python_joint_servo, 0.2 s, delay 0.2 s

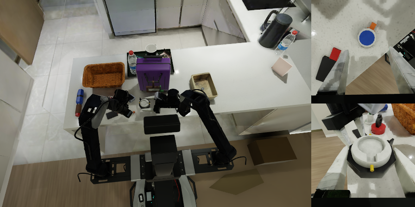R joints 35 142 -52 -77 43 -11, 348 68 120, 18 97 -16, 98 -19 -1, 68. L joints -23 117 -54 8 -4 20, 331 182 64, 23 -21 -95, -68 -74 0, 59. Camera -141 27 1065, 46 -3 -89, -10 -100 -2
right.servo_j([0.616, 2.480, -0.904, -1.351, 0.755, -0.195])
right.gripper.move(0.068)
left.servo_j([-0.401, 2.045, -0.950, 0.134, -0.076, 0.345])
left.gripper.move(0.059)

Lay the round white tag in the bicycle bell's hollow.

right.gripper.move(0.027)
left.servo_j([-0.399, 2.113, -0.939, 0.059, -0.083, 0.365])
left.gripper.move(0.060)
